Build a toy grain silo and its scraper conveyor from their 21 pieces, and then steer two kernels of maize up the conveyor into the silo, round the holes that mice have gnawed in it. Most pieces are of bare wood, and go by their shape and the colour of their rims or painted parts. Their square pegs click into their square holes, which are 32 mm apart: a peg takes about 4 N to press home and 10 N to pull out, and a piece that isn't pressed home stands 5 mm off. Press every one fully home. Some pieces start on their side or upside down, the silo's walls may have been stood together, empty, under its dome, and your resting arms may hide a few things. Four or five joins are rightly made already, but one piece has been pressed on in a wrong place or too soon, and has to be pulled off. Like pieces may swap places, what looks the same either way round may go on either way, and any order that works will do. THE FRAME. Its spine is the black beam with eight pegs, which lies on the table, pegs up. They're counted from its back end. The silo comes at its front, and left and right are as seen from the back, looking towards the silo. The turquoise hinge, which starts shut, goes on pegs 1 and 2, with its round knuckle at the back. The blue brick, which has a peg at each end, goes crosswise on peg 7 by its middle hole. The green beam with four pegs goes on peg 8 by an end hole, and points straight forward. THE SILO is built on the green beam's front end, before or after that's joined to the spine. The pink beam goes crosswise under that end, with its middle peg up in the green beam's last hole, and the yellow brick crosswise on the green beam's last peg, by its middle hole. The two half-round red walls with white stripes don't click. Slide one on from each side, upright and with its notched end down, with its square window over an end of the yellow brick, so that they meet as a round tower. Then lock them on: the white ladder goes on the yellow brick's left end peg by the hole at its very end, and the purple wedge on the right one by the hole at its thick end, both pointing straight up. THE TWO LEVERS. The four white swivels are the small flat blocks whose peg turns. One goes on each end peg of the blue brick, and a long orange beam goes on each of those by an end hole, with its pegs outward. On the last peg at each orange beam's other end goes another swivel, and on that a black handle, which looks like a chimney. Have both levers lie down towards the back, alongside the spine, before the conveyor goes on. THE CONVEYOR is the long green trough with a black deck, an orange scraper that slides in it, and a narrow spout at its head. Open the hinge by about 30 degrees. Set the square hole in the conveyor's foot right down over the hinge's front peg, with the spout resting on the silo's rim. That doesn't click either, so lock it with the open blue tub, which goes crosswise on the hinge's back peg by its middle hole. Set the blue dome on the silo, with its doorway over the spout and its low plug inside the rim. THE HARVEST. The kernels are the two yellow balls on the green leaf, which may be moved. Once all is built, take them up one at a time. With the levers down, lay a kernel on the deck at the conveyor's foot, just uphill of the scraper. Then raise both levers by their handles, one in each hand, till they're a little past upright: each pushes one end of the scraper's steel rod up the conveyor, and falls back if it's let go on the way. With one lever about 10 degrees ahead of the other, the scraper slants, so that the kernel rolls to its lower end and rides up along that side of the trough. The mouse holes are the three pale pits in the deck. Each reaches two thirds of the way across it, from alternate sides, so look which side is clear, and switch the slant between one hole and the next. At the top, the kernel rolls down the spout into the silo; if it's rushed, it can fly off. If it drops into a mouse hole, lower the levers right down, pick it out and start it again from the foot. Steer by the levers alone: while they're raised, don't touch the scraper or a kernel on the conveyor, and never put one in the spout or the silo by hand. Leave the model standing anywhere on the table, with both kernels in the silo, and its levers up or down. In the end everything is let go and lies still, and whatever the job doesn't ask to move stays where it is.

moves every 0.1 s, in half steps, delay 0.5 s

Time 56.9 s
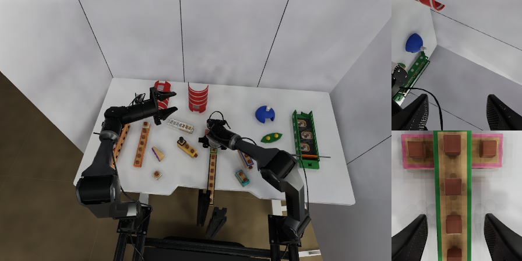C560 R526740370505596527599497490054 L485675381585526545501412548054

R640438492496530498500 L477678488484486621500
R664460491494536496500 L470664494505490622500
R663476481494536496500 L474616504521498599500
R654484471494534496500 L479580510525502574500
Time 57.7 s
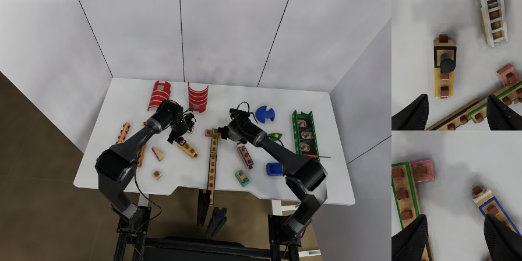C560 R551718368510595529595499470054 L492721368503599514562487577054

R505504492 L498508500
R503504492 L500508500
R503504492 L500508502
R501504492 L500506500
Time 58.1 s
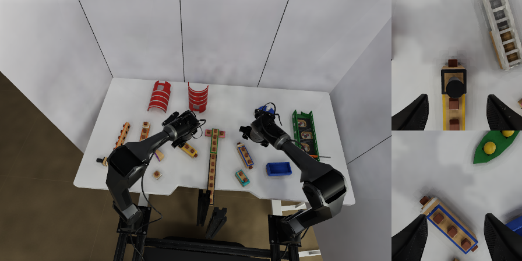C560 R568716364514595526590498457054 L491726369487597522565492576054

R502502494
R502502496
hold
hold
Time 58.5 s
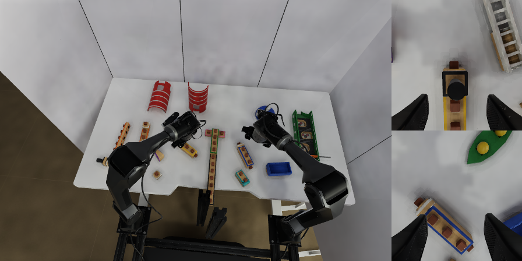C560 R568716364514596526590498456054 L490726369486597522565492576054

hold
hold
L496516504498498502500
L492534507496498504500
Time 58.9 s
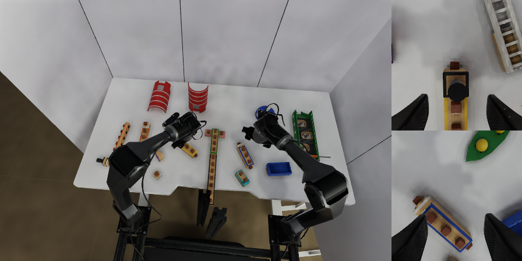C560 R569717363514596524590498456054 L490727369485596522565493576054

L491544509494498506500
L489546511494498506500
L489536513
L491530511498496502500
L493516509
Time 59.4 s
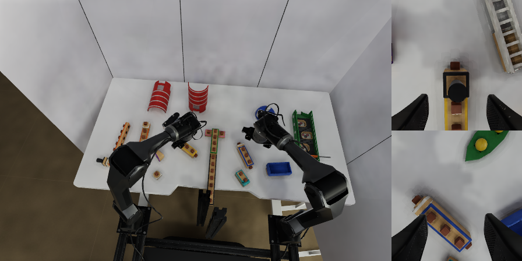C560 R569717363514596524590498456054 L490729369484596521565495576054

L494508506
L496502504
L496500504
L496500504500500500460
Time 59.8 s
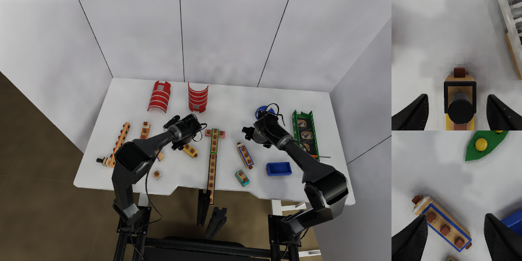C560 R569717363514596524590498456054 L488736370480596517565499576054

L496500504500500500460
L498500504500500500460
L498500502500500500470
L500500502500500500470
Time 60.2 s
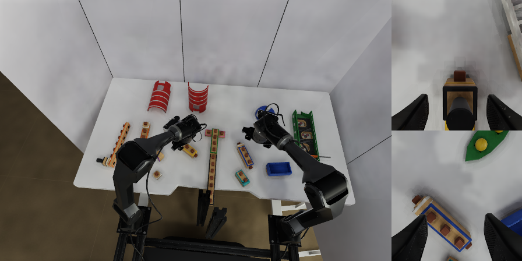C560 R569717363514596524590498456054 L488737370480596517564500577048

L500500502500500500470
hold
hold
hold
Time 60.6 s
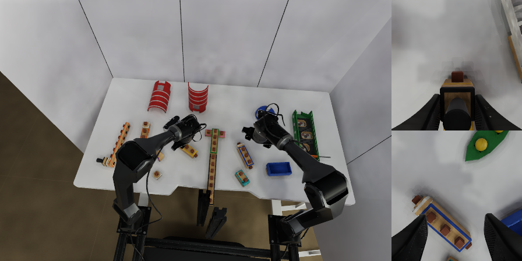C560 R569717363514596524590498456054 L488737370480596517564499577030

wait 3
L500478500
L500458500
R487490491498484506500 L530434464492492472490
R477480484495470512500 L553416424480482445490
R452454467498440524500 L581396390472476420490
R433430455501418536500 L593388373468476410490
R420410443513400541500 L595380369466480408490
R413400438521392545500 L595372373465484406490
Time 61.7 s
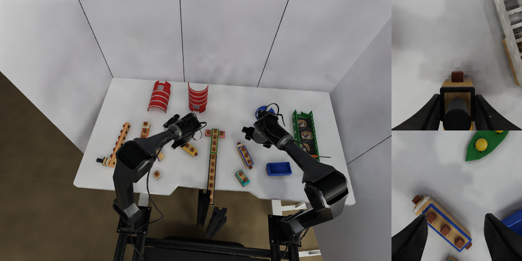C560 R568717363514596524591498458054 L489734371482597518564498577030

R417398434533392544500 L588360382469484404490
R421398431541392541500 L581350390471482400490
R429402425551396541500 L565340401471478398490
R434406420559400540500 L552334410471476396490
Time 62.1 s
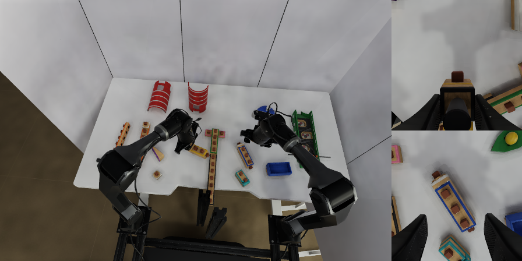C560 R559706356484596523599516503054 L503715352530596500546485588030

R442416414567406539500 L532356436476476411490
R446420412573410541500 L517382455481478427490
R450426417579420541500 L506424476489486455490
R455428423583430540500 L501456488496492474490
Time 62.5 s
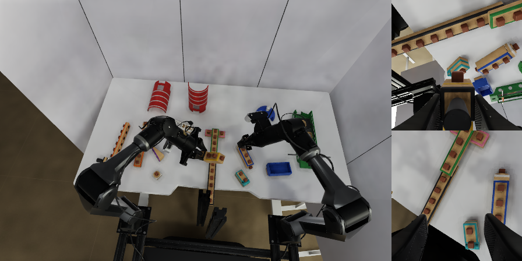C560 R549692347452585523578530555054 L514697336569572492530482594030

R460444441570450533500 L500474494499496488490
R465458460556466526500 L500482494499498492490
R479476483531484518500 L499482492499498492490
R489488493517494509500 L499482492499498492490
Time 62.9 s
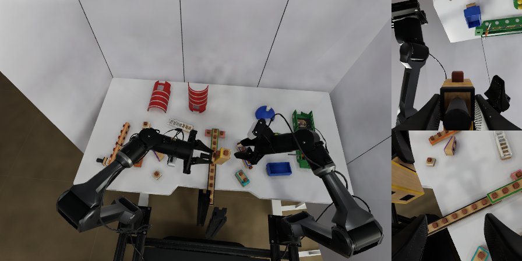C560 R540678332421559518528509595054 L518679328592538496510485598030

R496494496506500506500 L500486494
R498496498 L500490496
R498496498 L500496498
R498496498
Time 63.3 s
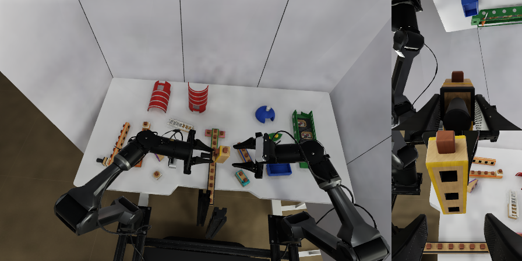C560 R536673326412544515509485598054 L518678329593536497509485598030

R498496498
hold
hold
hold
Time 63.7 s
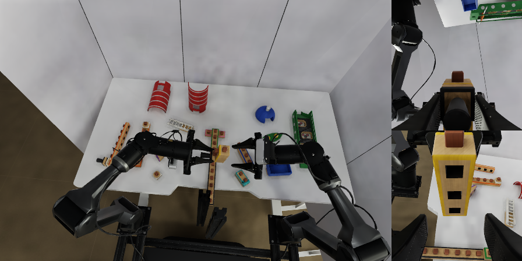C560 R536673326411543516509483598054 L518676328594534498508485599030

hold
R484508503
R468514504
R456522507498500500500
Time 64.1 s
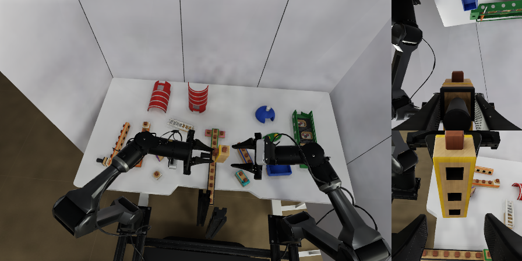C560 R535672326411542516510483598054 L518676328594534498508485599030

R451528513
R457528515
R463526515494502498500
R479520512494502498500
R488512507
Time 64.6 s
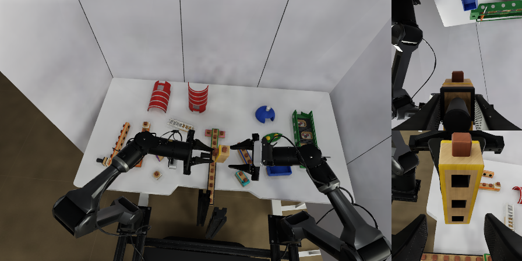C560 R531673325410540516509480598054 L518676328594534498508485599030

R496508504496500498460
R496508504496500498460
R496508504496500498460
R498508502496500498469
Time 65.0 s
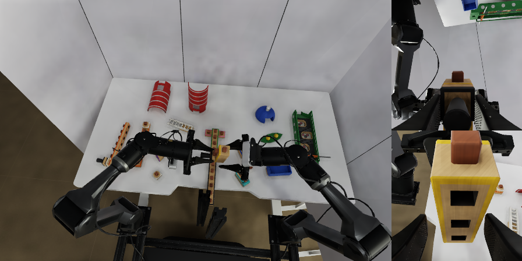C560 R525676327410541516509481598054 L518676328594534498508485599030

R498506502496500498469
R498506502496500498469
R502508502 L494496504502498500490
R506510504500500496490 L490496507504498502490
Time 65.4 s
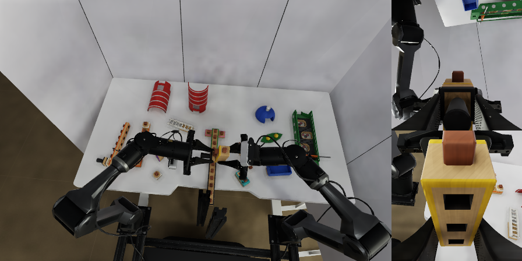C560 R525677327410541516509481598031 L518676328594534498508485599030

R510512503502502494490 L487494509504496502490
R512516505501502492490 L485494509506496502490
R516518505503502492490 L481492509508496501490
R520520505503502490490 L477492514508494501490
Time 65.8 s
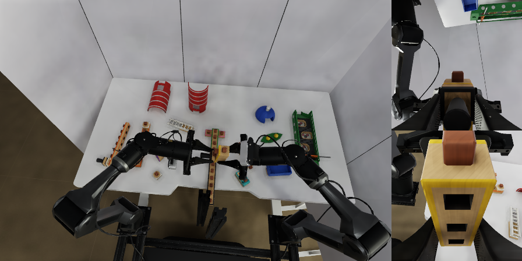C560 R525677327410541516509482598031 L518677328594534498508485599030

R523520506503502490490 L479494512508494501490
R523520506503502490490 L481494513510494501490
R518518499503500492490 L490494505508498501490
R510506495
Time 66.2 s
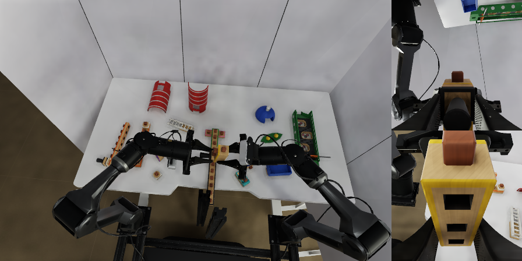C560 R524677327410541516509483598031 L517677328594534498507486599030

R506498498
R506496498
R504494498
R504496498
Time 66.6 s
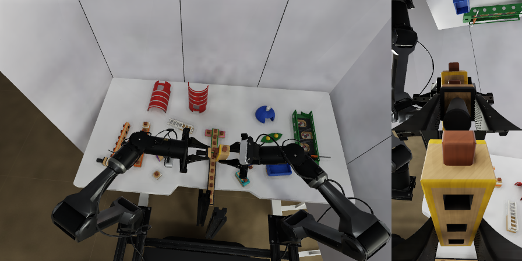C560 R526680329412545517510482598031 L514675330594534503504482598030

R502498498
hold
hold
hold
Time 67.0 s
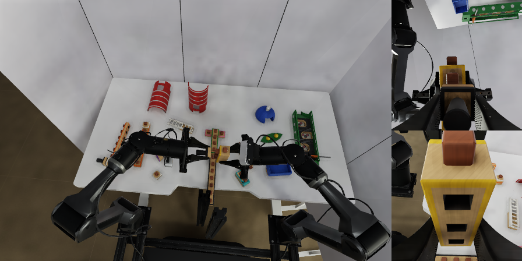C560 R527680329412545517510482598031 L514675330594534503504481598030

hold
R524494500500504500490 L485504511504500504490
R548490499500508498490 L467510522511500507490
R588458490498528498490 L444538560536506528490
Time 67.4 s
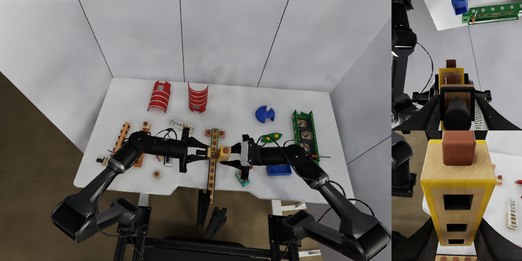C560 R527680328412545517510481598031 L514675330594535503504481598030

R615430482498546496490 L430564587557514546490
R605424479496554498490 L420586612570524561490
R583430482496550500490 L412602622571528569490
R548458493496534502490 L404604623567536573490
R524480500498518502490 L400602621563540576490
R508490501500508502490 L392598618558548578490
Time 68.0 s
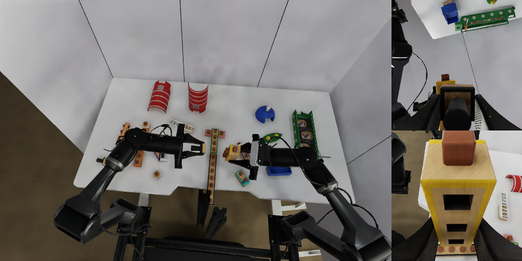C560 R539675327416546529522480596031 L507678338590543509508464593030

R502494506 L386596616552552579490
R500494504 L378592615546554579490
R500492504 L374588613540556577490
R500492504 L367586608534560578490
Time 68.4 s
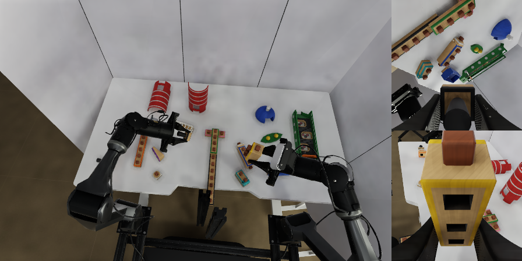C560 R549666323423546545541481589031 L492693359569570518541441569030

R500492504 L363586602528562578490
R500492504 L368588591519560573490
R500494504 L375590581515558567490
R500496502 L412580556507542546490
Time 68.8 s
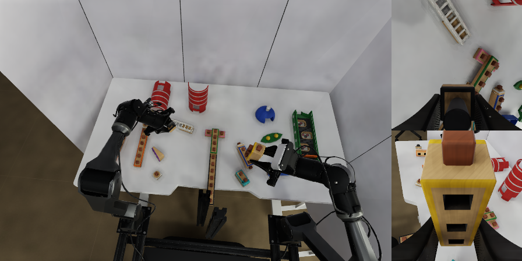C560 R550666324424547545542481589031 L471709378538590522585457531030

L442566536504526530490
L469548518503510514490
L480538507500502506490
L486528501
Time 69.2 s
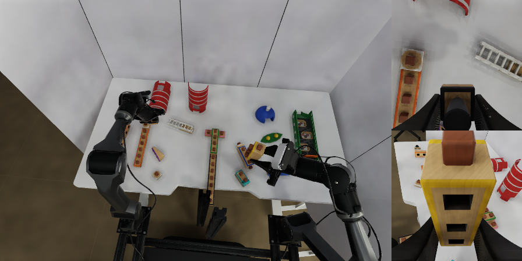C560 R550665324424546546542481589031 L453721391513596524599487500030

L492522499
L494516498
L496516498
L496516498
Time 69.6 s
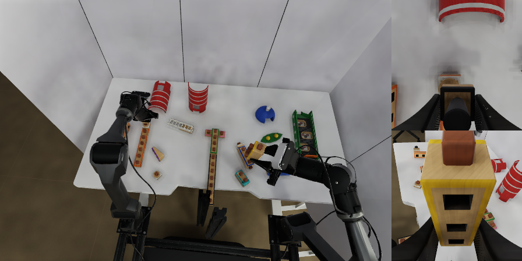C560 R550665324424546546542480588031 L446729395504597526599499489030

L496516498
L496512498
L498508498
hold
hold
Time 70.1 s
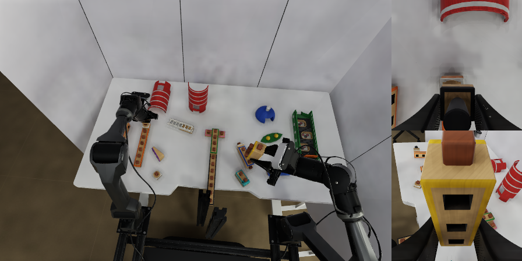C560 R550665324424546546542480588031 L446730395504597526599499489030

hold
hold
L496506500500496500490
L492512501500490500490
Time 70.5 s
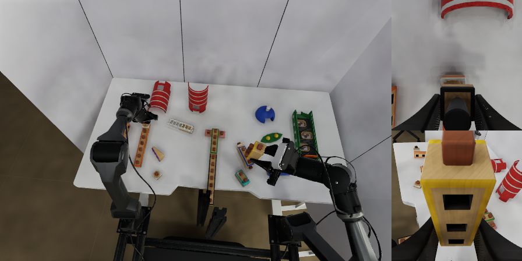C560 R550665324424546546542480588031 L445731395503597525599499489030

L492514501500490500490
L494514502500492500490
L496512502
L498512502
L498510500
L500506498
hold
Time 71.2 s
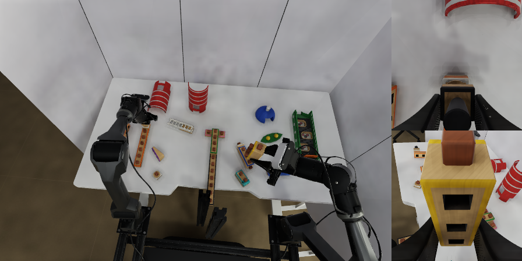C560 R550665324424546546542480588031 L444733395502597525600500492030

hold
hold
L500508498
L500514500498500500490
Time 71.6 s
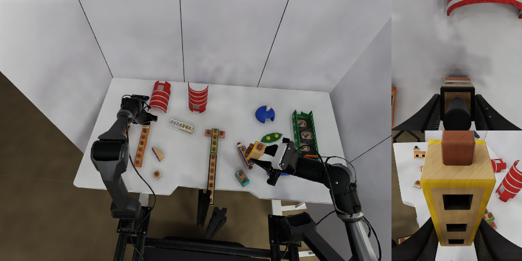C560 R550665324424546546542480588031 L444735396502597525600500493030

L500520500498502500490
L502524500498504500490
L500530502
L500534502498506500490
L500528500498504502490
L502524498498504506490
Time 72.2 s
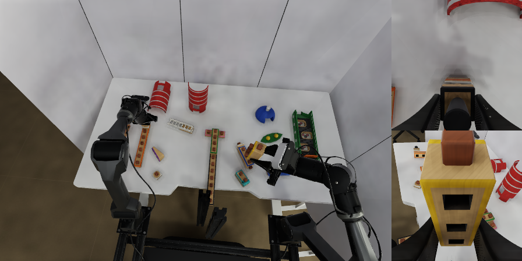C560 R550665324424546546542480588031 L444735396502597525600500493030

L502526496492502503490
L502526496490502499490
L500526496492502495490
L502526496495502490490
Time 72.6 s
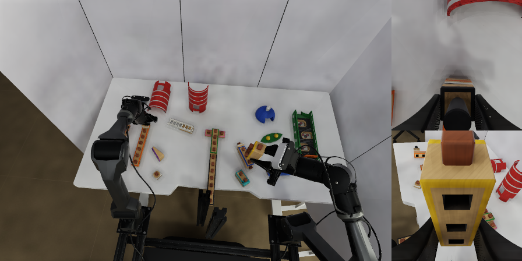C560 R550665324424546546542480588031 L444736396502596526600500492030

L504526494500502494490
L504526494502500500490
L504526494498500502490
L504526494492498501490
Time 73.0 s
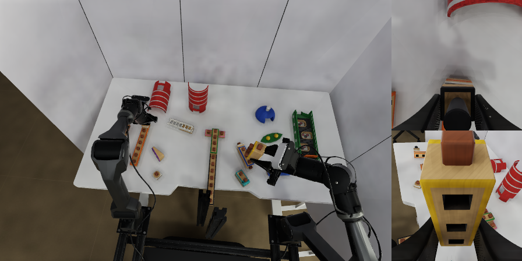C560 R550665324424546546542480588031 L443736397502596526600500491030

L502516494492500501490
L502508494492500501490
L502500494492500501490
L502492494492500501490
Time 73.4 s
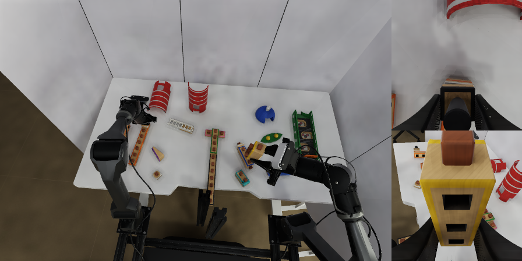C560 R550665324424546546542480588031 L443736396503596528600499491030

L501494492494500500490
L504494494
L504494498
L504494496
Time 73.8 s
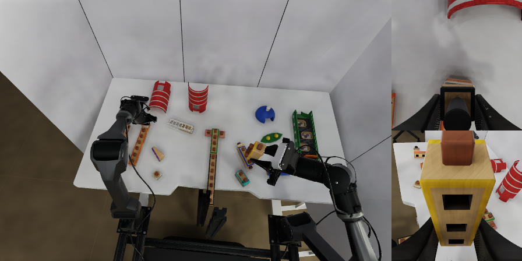C560 R550665324424546546542480588031 L443736397503596527600499491030

L504494496
L504496496
L504494498
L502494500
